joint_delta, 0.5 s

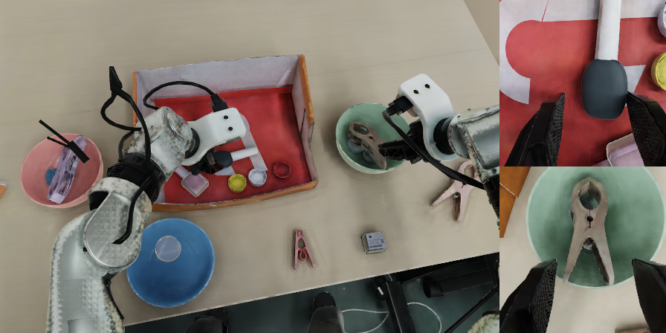R joints -71 -70 50 26 52 62 41, 355 -261 99, 40 24 -88, 42 -91 -5, 53. L joints -97 21 -116 58 -73 21 -46, 396 29 35, 21 -36 -91, -96 -28 -11, 44. Camera 90 3 665, 41 -4 -91, -11 -99 0

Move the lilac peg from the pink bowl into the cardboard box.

R500500500500500500500501 L305760550166371703602513
